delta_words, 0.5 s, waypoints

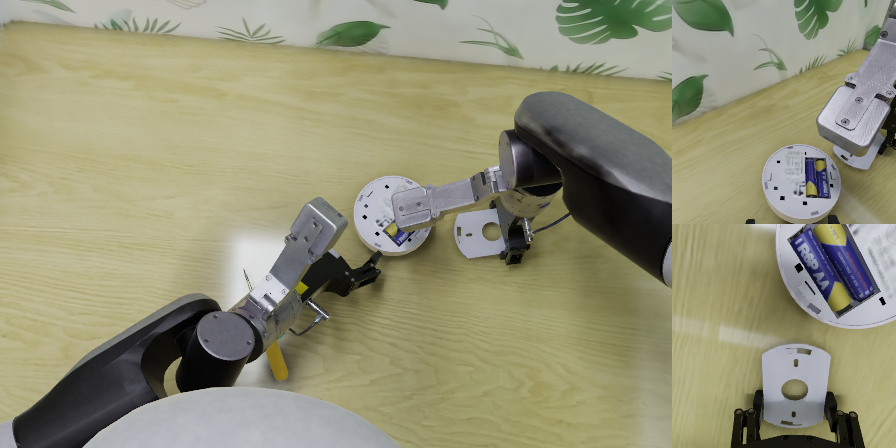R 208 1086 314, 0 100 0, -15 0 99, 58. L 13 1039 283, 53 57 63, 77 0 -64, 69. Camera 1105, 0 96 28, 100 0 0

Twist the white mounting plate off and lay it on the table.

R left 2 down 6 away 3 tipaway 0 close 36 L left 6 up 3 away 6 cw 2 open 1
